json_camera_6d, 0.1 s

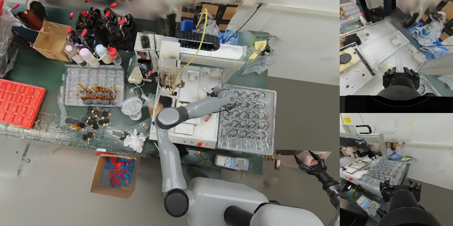R 732 224 957, -20 -67 72, 97 -22 7, 89. L 275 -151 1193, -13 -28 95, 75 -66 -9, 37. Camera 1334, 0 -19 -98
{"right": {"position": [0.732, 0.224, 0.957], "rotation": [-0.115, -0.713, -0.692, 0.972, -0.223, 0.069], "gripper": 0.089}, "left": {"position": [0.275, -0.151, 1.193], "rotation": [-0.653, -0.699, -0.291, 0.746, -0.660, -0.091], "gripper": 0.037}}

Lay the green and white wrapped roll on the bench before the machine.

{"right": {"position": [0.732, 0.224, 0.957], "rotation": [-0.115, -0.713, -0.692, 0.972, -0.223, 0.069], "gripper": 0.089}, "left": {"position": [0.271, -0.155, 1.215], "rotation": [-0.652, -0.699, -0.294, 0.746, -0.660, -0.086], "gripper": 0.036}}
